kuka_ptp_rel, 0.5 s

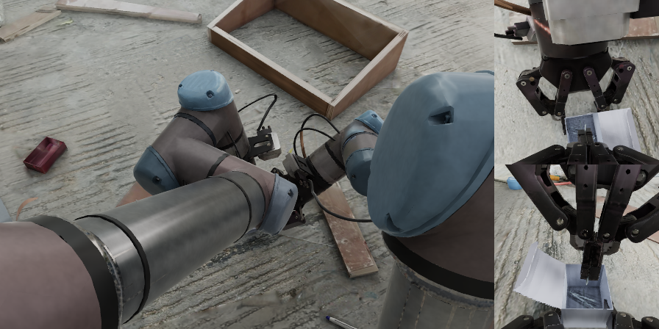R joints 78 -62 114 -117 -47 56, 498 -20 19, -18 72 -67, 97 24 0, 47. L joints 56 -73 114 -136 -102 -128, 496 1 77, -3 -22 -97, -100 -7 5, 2. Camera 59 38 759, 62 -4 -78, -7 -100 0

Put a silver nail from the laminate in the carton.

R: GRIP(46.6)
L: PTP_REL {A1 -0.06, A2 1.15, A3 0.57, A4 -1.75, A5 0.02, A6 -0.08}
L: GRIP(0.3)
